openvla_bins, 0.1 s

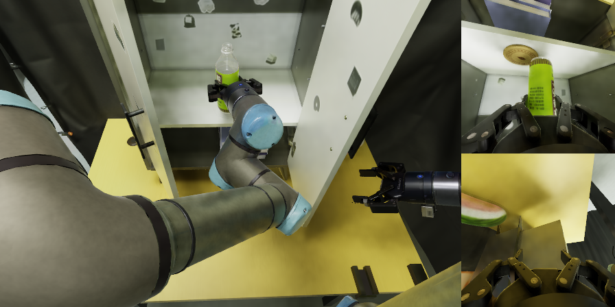R 338 87 740, -73 5 68, -47 69 -55, 88. L -8 -199 767, -23 -50 83, -97 18 -15, 62. Camera 932, 1 -62 -78

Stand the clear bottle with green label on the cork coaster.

128 128 128 128 128 128 255 136 124 132 128 128 128 181
